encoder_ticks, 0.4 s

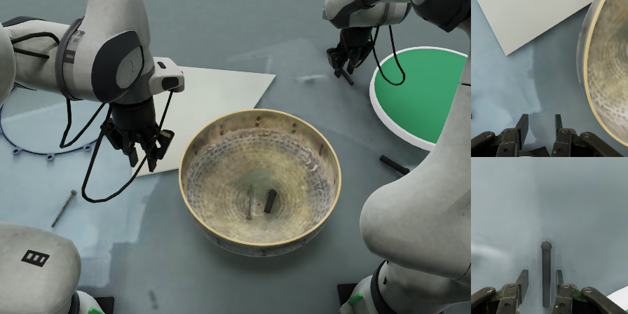R joints -18 42 15 -99 -13 137 -17, 659 -355 20, -2 3 -100, 35 -94 -3, 36. L joints -13 -28 -18 -160 -13 122 0, 264 152 182, -17 3 -98, -33 -94 3, 35. Camera -225 -5 887, 57 -3 -82, -5 -100 0
1842,2528,2216,926,1899,3606,1850,36,1905,1733,1848,229,1897,3437,2052,35

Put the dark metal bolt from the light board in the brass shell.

1856,2534,2202,927,1889,3627,1866,30,1978,1718,1911,165,1977,3493,2147,36
